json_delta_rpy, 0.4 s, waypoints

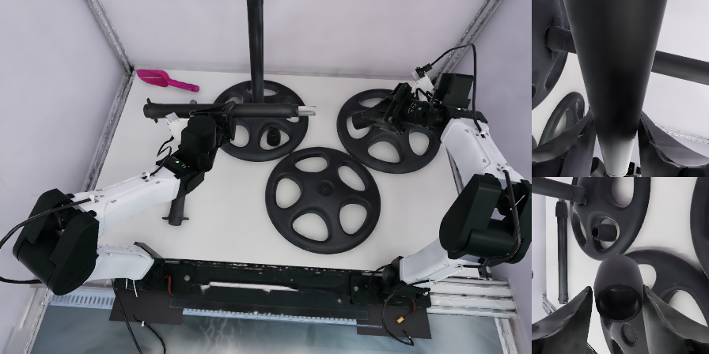R 413 -244 198, 61 63 -49, 10 -67 -74, 46. L 392 129 219, 97 -3 -24, 24 7 97, 37. Camera -107 9 825, 46 2 -89, 6 -100 0

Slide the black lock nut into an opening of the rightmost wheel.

{"right": {"position": {"x": -1.7, "y": -47.4, "z": -44.2}, "rotation": {"roll": -20.9, "pitch": 7.7, "yaw": -8.9}, "grip": 0.01}, "left": {"position": {"x": 0.0, "y": 0.2, "z": 0.0}, "rotation": {"roll": 0.0, "pitch": 0.0, "yaw": 0.2}, "grip": 0.00}}
